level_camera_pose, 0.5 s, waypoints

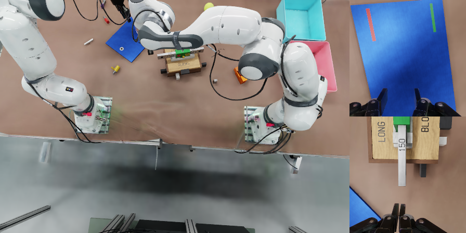R -129 865 558, 0 100 0, 18 0 -98, 3. L -295 927 831, 17 98 -11, 66 -20 -72, 43. Camera 1035, 0 98 22, 100 0 0
R468716389500600500518500402003 L426732458517598489566480428043

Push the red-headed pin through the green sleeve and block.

R468716390500600500518500402003 L409735462498600509598503482044
